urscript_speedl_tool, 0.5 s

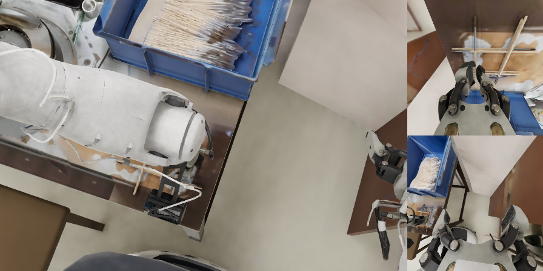R 301 713 167, 13 60 79, 99 2 -17, 120. L -44 959 184, 4 100 -1, -95 4 31, 3. Camera 996, 0 97 24, 100 0 0

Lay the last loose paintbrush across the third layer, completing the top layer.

speedl(in_tool([0.000, 0.000, 0.000, 0.00, 0.00, 0.00]), a=5) # right
rq_move(0) # right
speedl(in_tool([-0.001, -0.002, 0.020, 0.00, 0.00, 0.00]), a=5) # left
rq_move(255) # left
